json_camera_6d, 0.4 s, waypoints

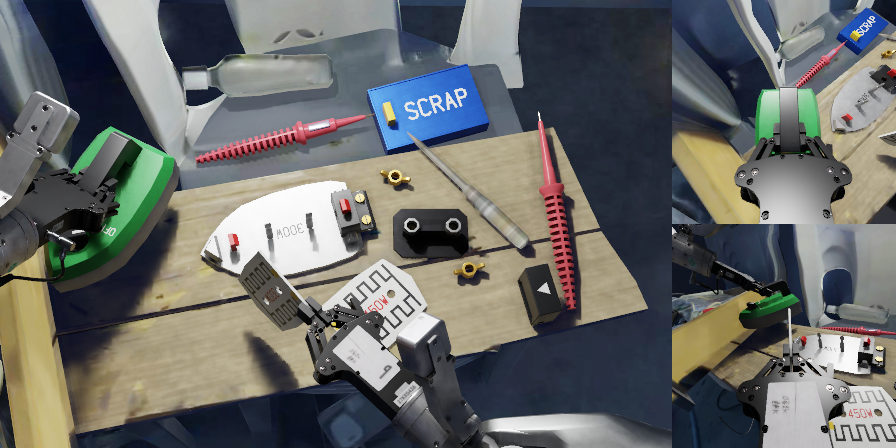R -26 89 958, -72 -63 27, 68 -58 46, 3. L -253 -42 991, 33 -36 87, 89 44 -15, 22. Camera 1119, 0 -33 -95
{"right": {"position": [-0.026, 0.089, 0.958], "rotation": [0.134, -0.515, -0.847, 0.677, -0.576, 0.458], "gripper": 0.003}, "left": {"position": [-0.253, -0.042, 0.991], "rotation": [0.326, -0.825, -0.461, 0.887, 0.436, -0.154], "gripper": 0.022}}

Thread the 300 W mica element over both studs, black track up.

{"right": {"position": [-0.019, 0.070, 0.974], "rotation": [0.358, -0.633, -0.686, 0.640, -0.369, 0.674], "gripper": 0.000}, "left": {"position": [-0.253, -0.042, 0.991], "rotation": [0.325, -0.825, -0.461, 0.887, 0.436, -0.155], "gripper": 0.000}}
